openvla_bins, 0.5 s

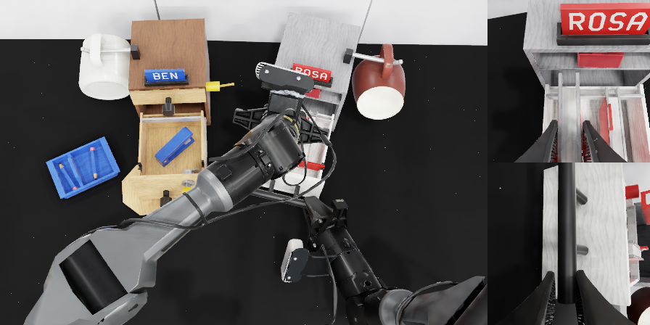R 115 75 877, -31 -63 71, 12 -77 -62, 13. L 67 -75 843, 14 -26 95, 97 23 -8, 16. Camera 884, 0 -40 -92

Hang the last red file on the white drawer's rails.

128 128 128 128 128 128 0 132 124 137 128 128 128 0
